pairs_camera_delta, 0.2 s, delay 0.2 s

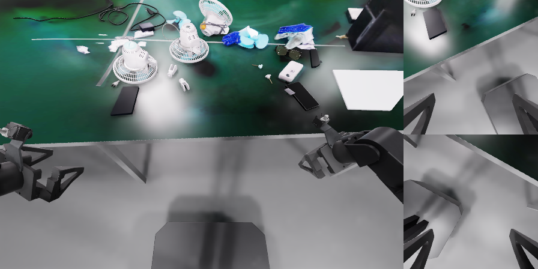R 331 66 522, -13 26 96, 87 -43 23, 99. L -329 65 424, 30 -14 94, 90 37 -23, 99. Base. Camera 633, -1 -51 -86

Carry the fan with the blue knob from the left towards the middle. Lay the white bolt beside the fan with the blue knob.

R: position x=+0 y=+0 z=+0 rotation rx=+0.0 ry=+0.0 rz=+0.1 | L: position x=+0 y=+0 z=+0 rotation rx=+0.0 ry=+0.0 rz=-0.1 | base forward=+19 left=-1 turn_left=+0.0
